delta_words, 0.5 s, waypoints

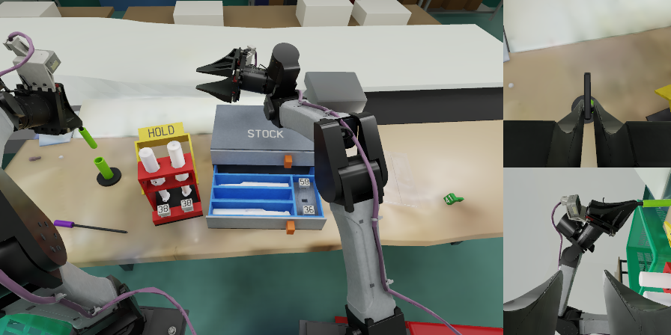R -103 332 535, -99 -14 9, -14 99 -3, 39. L -394 405 465, 9 51 85, 99 0 -11, 9. Camera 628, 2 77 64, 100 -2 0

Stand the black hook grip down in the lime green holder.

R right 1 near 1 tipaway 0 open 1 L left 9 down 33 tipnear 2 ccw 1 tipleft 1 close 9
